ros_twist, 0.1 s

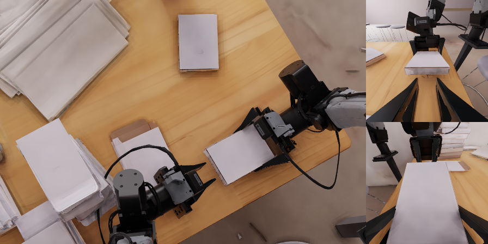R 301 -102 22, -1 95 -32, 100 0 -4, 86. L 304 8 53, 0 -96 -29, -100 0 0, 35. Camera 206 120 1264, 17 -11 -98, -52 -86 0

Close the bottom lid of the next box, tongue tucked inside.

right_twist: {linear: {x: -0.020, y: -0.002, z: 0.043}, angular: {x: -0.01, y: 0.05, z: 0.00}}
right_gripper: {position: 0.084}
left_twist: {linear: {x: -0.002, y: 0.011, z: 0.022}, angular: {x: -0.11, y: 0.07, z: 0.00}}
left_gripper: {position: 0.035}
